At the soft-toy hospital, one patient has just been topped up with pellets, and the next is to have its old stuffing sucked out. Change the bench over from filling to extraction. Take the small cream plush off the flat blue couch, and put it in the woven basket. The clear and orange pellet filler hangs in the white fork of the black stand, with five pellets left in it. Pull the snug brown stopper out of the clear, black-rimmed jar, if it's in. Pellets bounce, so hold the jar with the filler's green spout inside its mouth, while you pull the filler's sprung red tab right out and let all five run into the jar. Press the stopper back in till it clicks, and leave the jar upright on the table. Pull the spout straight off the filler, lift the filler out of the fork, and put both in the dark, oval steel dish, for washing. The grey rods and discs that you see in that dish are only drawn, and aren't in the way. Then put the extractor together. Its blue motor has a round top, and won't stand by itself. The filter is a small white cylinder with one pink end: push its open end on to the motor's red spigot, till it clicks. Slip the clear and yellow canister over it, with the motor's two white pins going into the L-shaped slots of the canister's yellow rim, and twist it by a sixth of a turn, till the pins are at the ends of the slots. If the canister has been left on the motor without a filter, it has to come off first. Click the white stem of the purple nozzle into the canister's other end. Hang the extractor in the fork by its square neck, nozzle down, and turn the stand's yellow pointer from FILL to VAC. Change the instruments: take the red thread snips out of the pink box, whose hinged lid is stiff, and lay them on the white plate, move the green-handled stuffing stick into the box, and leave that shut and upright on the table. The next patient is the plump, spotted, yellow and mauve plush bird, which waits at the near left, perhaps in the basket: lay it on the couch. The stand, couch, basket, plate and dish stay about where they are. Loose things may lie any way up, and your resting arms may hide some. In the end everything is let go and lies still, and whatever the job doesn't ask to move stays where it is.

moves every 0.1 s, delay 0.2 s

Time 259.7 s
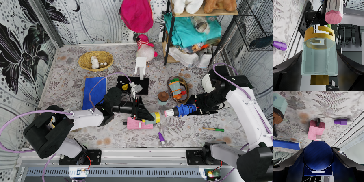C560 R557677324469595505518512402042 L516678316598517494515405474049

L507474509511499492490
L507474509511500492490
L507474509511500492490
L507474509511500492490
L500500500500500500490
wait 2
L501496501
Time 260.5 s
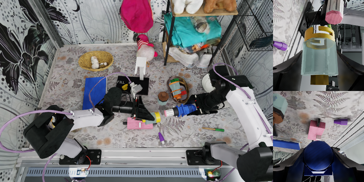C560 R557677324469595506518512402042 L516678316598518494516405474049

L501494501503500497490
L501494501503500497490
L501494501503500497490
L501494501504500497490
L501494501504500497490
L501494501504500497490
L501494501504500497490
L501494501504500497490
L501495501503500497490
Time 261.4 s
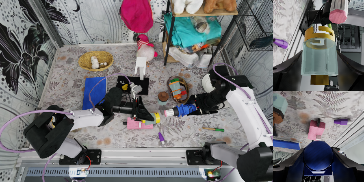C560 R557677324469595506518512402042 L516679316598519494517404476049

L501495501503500498490
L501497501
L502492503504500498490
L503488504506500496490
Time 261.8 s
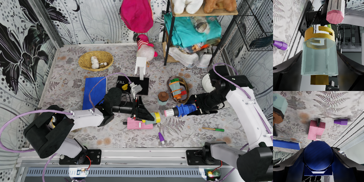C560 R557677324469595506518512402042 L516678316598517494516405475049

L504485506508500495490
L505482507509500494490
L504483507508500495490
L505482507508500495490
L505480508509500494490
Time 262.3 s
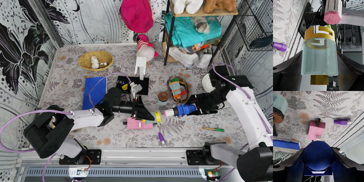C560 R557677324469595506518512402042 L517677316599516495514405472049

L506478509509500493490
L506476510510500493490
L506478509509500494490
L505480509508500495490
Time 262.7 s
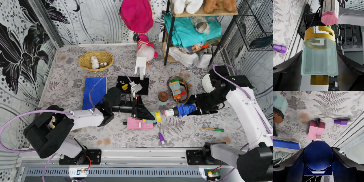C560 R557677324469595506518512402042 L517676317599514495512405469049

L505481508507500495490
L505481508507500495490
L505481508507500495490
L505482508506500496490
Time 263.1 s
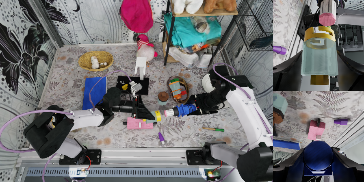C560 R557677324469595506518512402042 L517676317599513495511406468049

L505482508506500496490
L505482508506500496490
L505482508506500496490
L505483508506500496490
L505483508506500496490
L504485506505500497490
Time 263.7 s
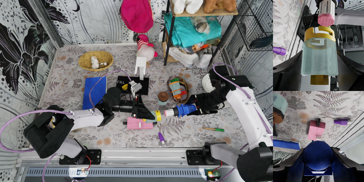C560 R557677324469595506518512402042 L517675317599513495510406467049

L502489504504500497490
L502490504503500498490
L502490504503500498490
L502490503503500498490
L502490503503500498490
L502490504503500498490
L502490504503500498490
L502490504503500498490
L502490503503500498490
L502490504503500498490
L502491503503500498490
L501492502503500498490
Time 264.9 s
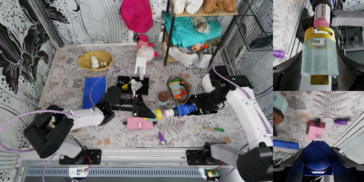C560 R557677324469595506518512402042 L518673318599511495509407465049

L501492502503500498490
L501492502503500498490
L501492502503500498490
L501492502503500498490
L501492502503500498490
L501493502
L501493502
L501495501
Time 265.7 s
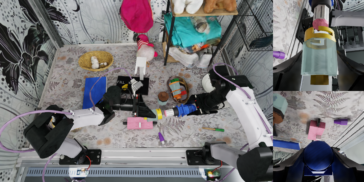C560 R557677324469595506518512402042 L518673318599511495508407464049

L500496501
L500497501
L500497500
L500497500
L500497500
L500497501
L500497500
L500497500
L503498500495498498490
L506498500490497496490
L506499500489496496490
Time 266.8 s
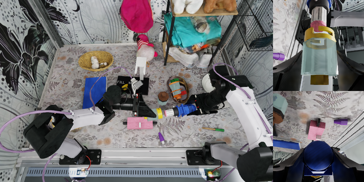C560 R557677324469595506518512402042 L519672318599510495507407463049

L507505500485495496490
L507511499481495497490
L504513499484495499490
L500516498487496501490
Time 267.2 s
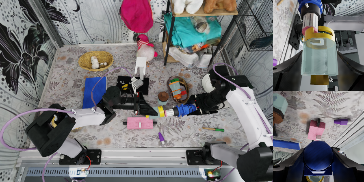C560 R557677324469595506518512402042 L521668319600502497501405469049

L497514498490497502490
L497514498492498502490
L497517497492498503490
L497518497493498504490
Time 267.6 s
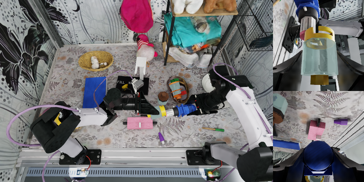C560 R557677324469595506518512402042 L522667319600500499499403474049

L497520498493498504490
L497520498493498505490
L497520497493498505490
L497521498493498505490
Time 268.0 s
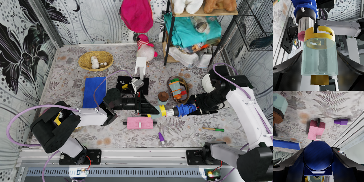C560 R557677324469595506518512402042 L522667319600499499498403474049

L497521498493498505490
L497521498493498505490
L497521497493498505490
L500500500500500500490
L500500500
L501498501
L501498501
L501498501
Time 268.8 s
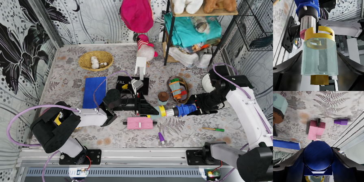C560 R557677324469595506518512402042 L522668319600499499499403475049

hold
hold
hold
L501499501
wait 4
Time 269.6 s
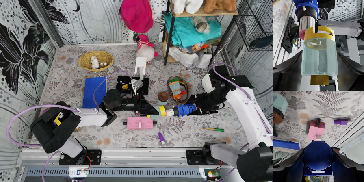C560 R557677324469595506518512402042 L522667319600499499499403475049

hold
L502503501498499501490
L503505501497499502490
L504507501496499502490
L505509500496499503490
L505511501495499503490
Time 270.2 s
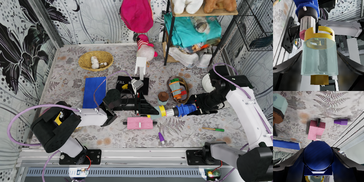C560 R557677324469595506518512402042 L522668319600499499499403475049

L505510501495499503490
L505510502494498503490
L506510502494498503490
L510507502495498503490
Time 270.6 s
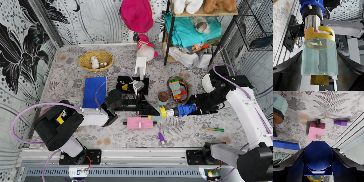C560 R557677324470595506518512402042 L523671319600501499501403478049

R498499500 L512505503496498502490
R497499500 L513504504497498502490
R495498499 L514503505497497502490
R494498499499500503490 L514502505497497501490
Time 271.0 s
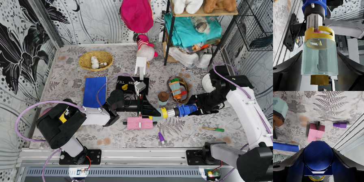C560 R558677324472596506518512402042 L524672319600502498502402479049

R492497499499500504490 L515500505498497501490
R490496499499500505490 L516499506498496500490
R489495499499500507490 L514497506499496500490
R487494499499500508490 L512495506499496499490
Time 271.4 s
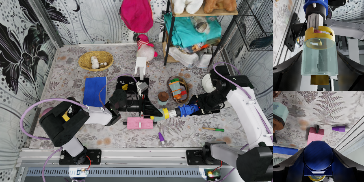C560 R560678325476597506519511403042 L526674319600504497504402481049

R485494499499501509490 L510493506500495499490
R485494499499501509490 L510493506500495499490
R485493499498501509490 L510493506500495499490
R485494499498501509490 L510493506500495499490
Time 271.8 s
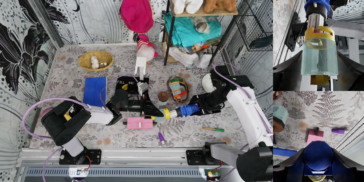C560 R561679325477597507520511403042 L527674319600505496504402482049

R485493499498501509490 L509493506500495499490
R485493499499501509490 L509492506500495498490
R485493499499501509490 L509492506500495498490
R485492499499501509490 L509492506500495498490
R484493499499501509490 L509492506500495498490
R485492499499501509490 L509492505500495498490
R485492499499501509490 L509492505500495498490
R484492499499501509490 L505492505500495498490
R485492499499501509490 L501493504500495498490
R485492500500501509490 L498493503500495498490
R485492500500501509490 L495493503500495498490
R484492500500501509490 L494493502500495498490
R485493499499501509490 L491494502500495498490
R485493499499501509490 L489494500500496497490
R485493499499501509490 L487495499500496498490
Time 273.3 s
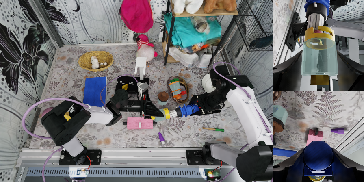C560 R561679325477597506520511403042 L527674319600505497504402482049

R487494499499501508490 L489496500500497498490
R488494499499501507490 L491498500499497499490
R490495499499501505490 L493500500499497500490
R491496499499501505490 L493501499498497500490
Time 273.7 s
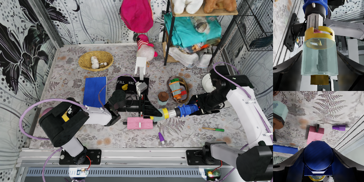C560 R559678325474596506519511403042 L525673319600503498502402481049

R491496499499501505490 L493501499498497500490
R491496499500501505490 L494501499498497500490
R491496499500501505490 L494501499498497500490
R491496499499501505490 L494501499498497500490
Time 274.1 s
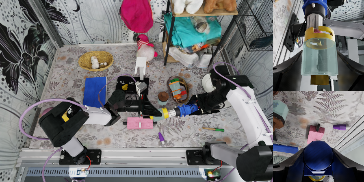C560 R559678325473596506519511403042 L525673319600502498502402480049

R491496498499501505490 L494501499498497500490
R491496498499501504490 L494501499498497500490
R492496499499501504490 L494501499498497501490
R492496499499501504490 L494501499498498501490
R492496499499501504490 L494501499498498501490
R492496499500501504490 L494501499498498501490
R492496499500501504490 L494501499498498501490
R492496499500500504490 L494501499498498501490
R492496499500500504490 L495502499498498501490
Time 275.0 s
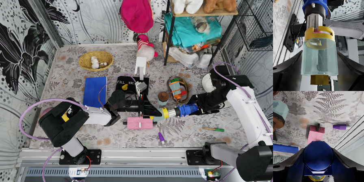C560 R559678325473596506519511402042 L525673319600502498502402480049

R494497499500500503490 L496503499
R495498499 L498505500
R496498499 L499505500
R496498499 L499505500
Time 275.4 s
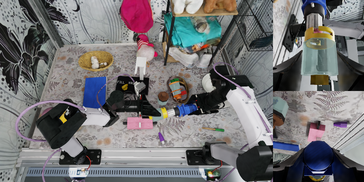C560 R558677325471595506519512402042 L524672318600501499501402480049

R496498499 L499505500
R496498499 L499505500
R496498499 L499505500
R496498499 L499505500
R497498499 L499504501
R498498499 L500502501
hold
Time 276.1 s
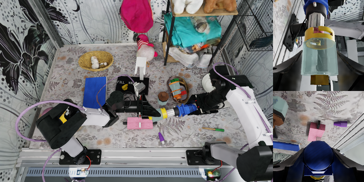C560 R557677325470595506518511402042 L523673318600502499502402481049

R503501500
R504501501
R505502501501500497490
R506502501501500497490
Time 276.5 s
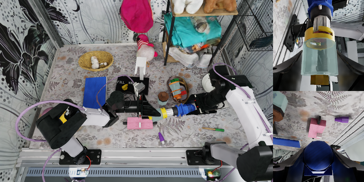C560 R556676324467594505518512402042 L524673319600503500503402482049

R506502501501500496490
R506502500501500496490
R506503501501500496490
R506503501501500496490 L504499500
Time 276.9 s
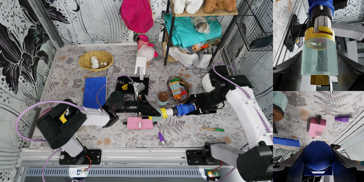C560 R555676324466594505518512402042 L524673319600503500503402482049

R506502501501500496490 L508499502
R506503500501500496490 L512498503500500501490
R506503500501500496490 L514497504
R506503501501500496490 L515496505
R506503500501499496490 L516496505
R507503500501499496490 L517497505501500501490
R506503500501499496490 L517498506
